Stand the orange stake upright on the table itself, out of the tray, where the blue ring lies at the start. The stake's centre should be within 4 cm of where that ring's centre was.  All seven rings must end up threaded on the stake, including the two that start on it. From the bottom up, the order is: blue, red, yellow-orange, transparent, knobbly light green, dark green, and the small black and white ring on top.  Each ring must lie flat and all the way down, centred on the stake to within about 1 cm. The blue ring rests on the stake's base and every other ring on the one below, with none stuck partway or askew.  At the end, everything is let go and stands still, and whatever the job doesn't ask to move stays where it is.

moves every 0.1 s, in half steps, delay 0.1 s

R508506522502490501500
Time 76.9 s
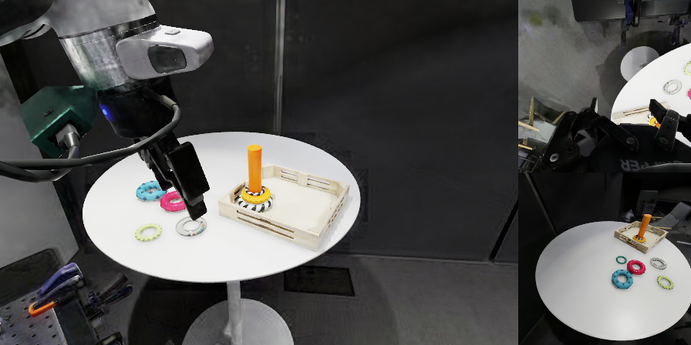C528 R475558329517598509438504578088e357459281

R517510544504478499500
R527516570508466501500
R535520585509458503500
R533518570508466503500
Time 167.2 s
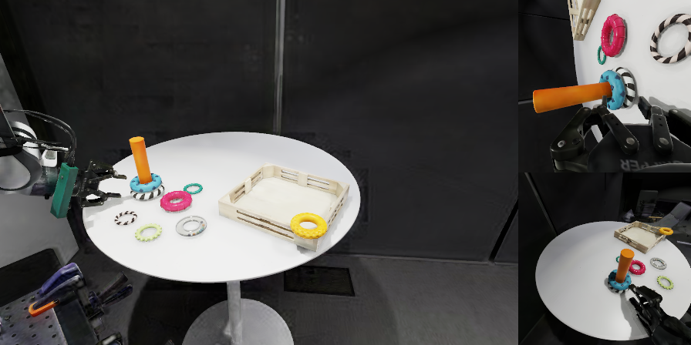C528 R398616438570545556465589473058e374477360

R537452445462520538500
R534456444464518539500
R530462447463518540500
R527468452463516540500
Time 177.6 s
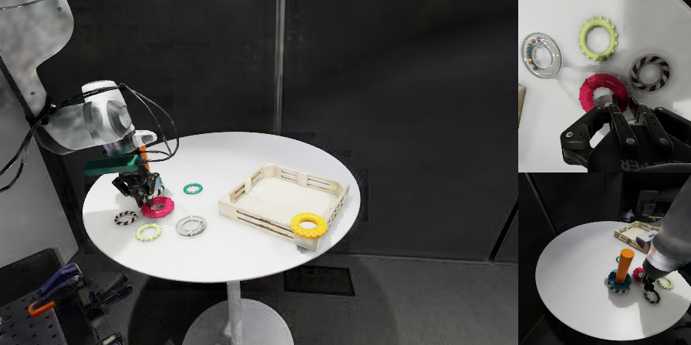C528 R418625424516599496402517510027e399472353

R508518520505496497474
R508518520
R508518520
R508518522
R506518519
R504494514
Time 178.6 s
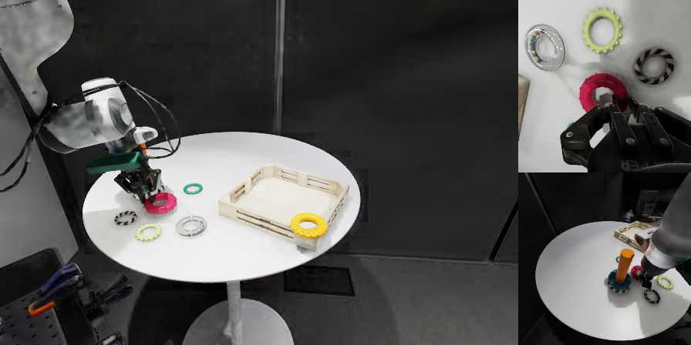C528 R420622427518598499402518508027e399472352

R577432473497482501490
R582444462496478501490
R581454460495478503490
R578458461495476503490
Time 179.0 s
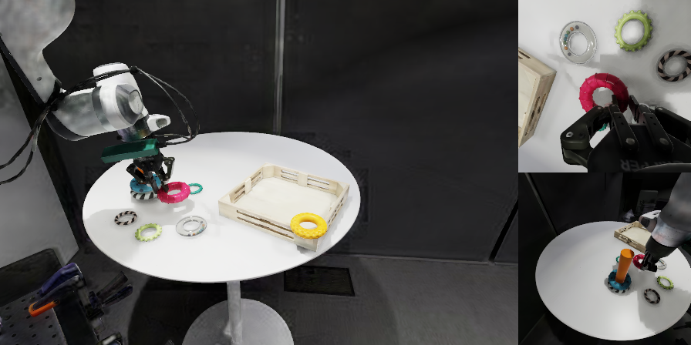C528 R432614427519598501402519501027e402468346

R578460463495476503490
R577460465497476503490
R578458467497476503490
R578458469497476503490
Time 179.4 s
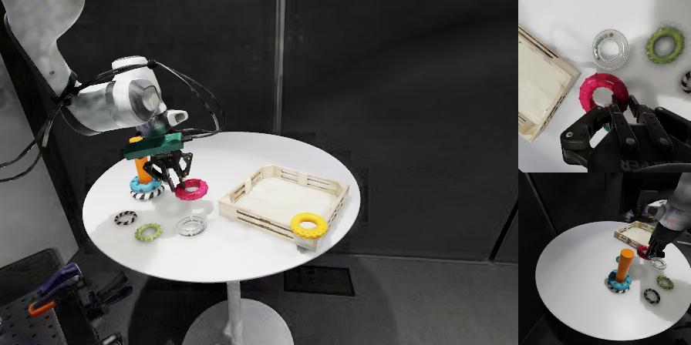C528 R445609423519598502402519490027e405466342

R579458472497474503490
R580458474499474504490
R582458477499474504490
R583466479499474504490
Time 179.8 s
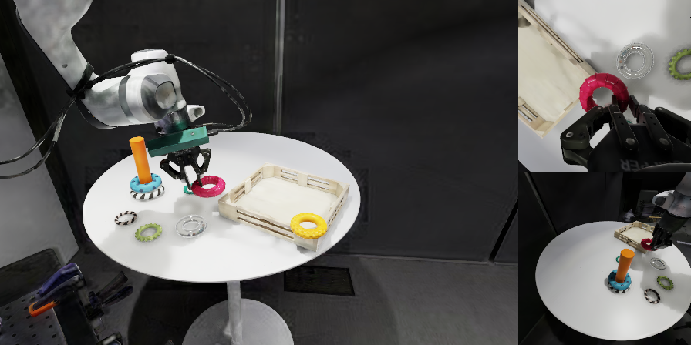C528 R459605419518598504404519479027e409465337

R576472481497476503490
R566480484497478503490
R553486488497480503490
R534492494499486504490
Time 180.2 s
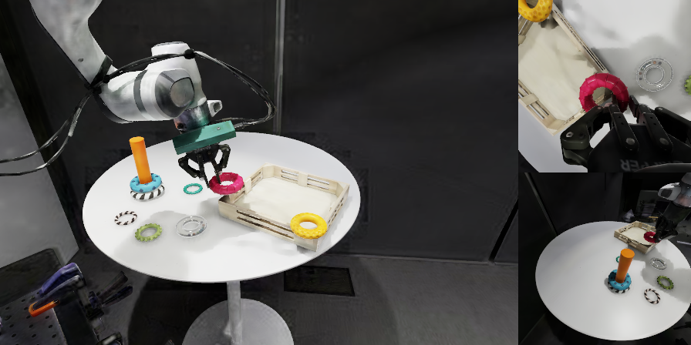C528 R471601416518598506407519469027e412465335

R517508499498492506490
R506520502498494506490
R503526505498496506490
R503526505499496504490
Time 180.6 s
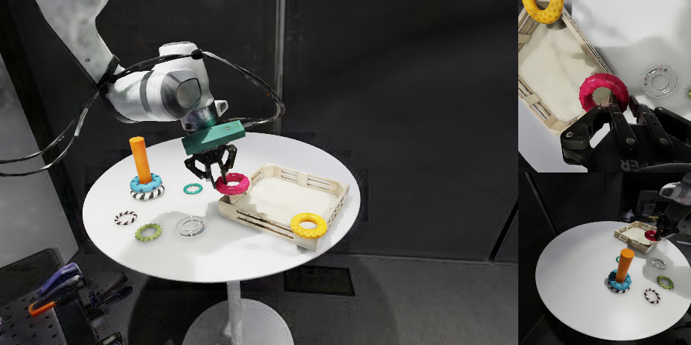C528 R474601414518598506408519465027e413465334

R506524506
R508522507
R510520508
R512518508
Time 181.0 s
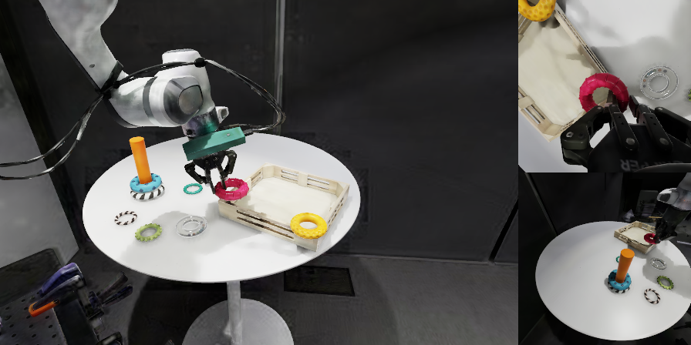C528 R473605414516599505408517465026e415467336

R512514508
R512508508
R512504508
R512502508
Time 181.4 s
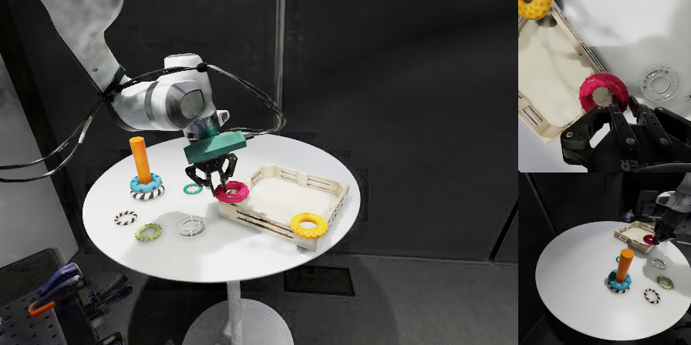C528 R474607414516599504408516465026e416468336

R510500508
R509502505
R507502504
R507502504
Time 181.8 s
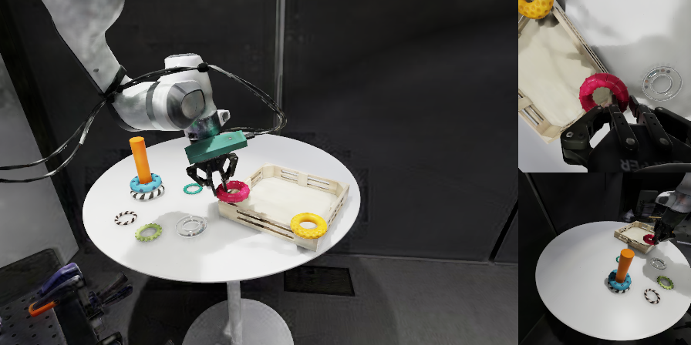C528 R474607414516599505408517465026e416468337

R507502504
R507502504
R505502504
R504500501
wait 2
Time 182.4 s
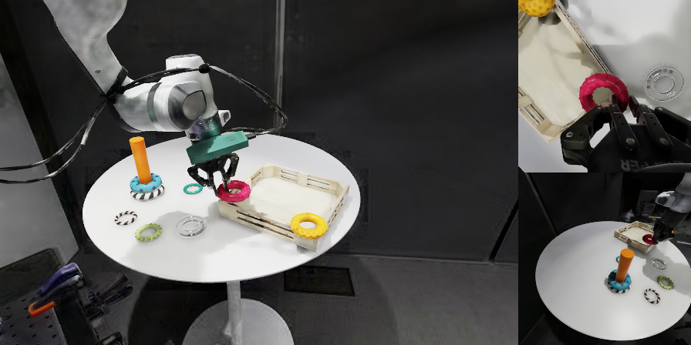C528 R475607415517598506408517464026e417468337

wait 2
R498508499
R498514499
R498518499
R496522501
R497520501
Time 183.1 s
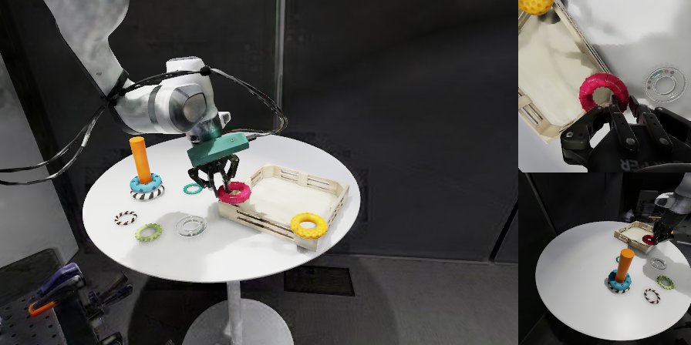C528 R475609415516598506409517463026e418469337

R497520501
R497514503
R497510503
R496506505
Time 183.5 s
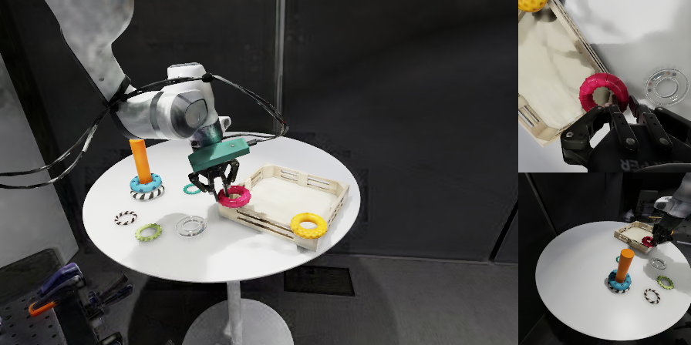C528 R475611415516599506409517462026e419470338

R497504503
R497504503
R497504503
R495504503
R495504503
R495504503
R495504503
R495504503
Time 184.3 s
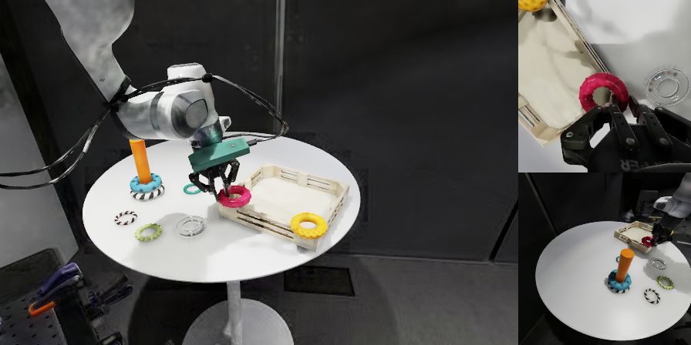C528 R475612415516598506409517462026e419470339

R495504503
R496504501
R498504499
R498504499
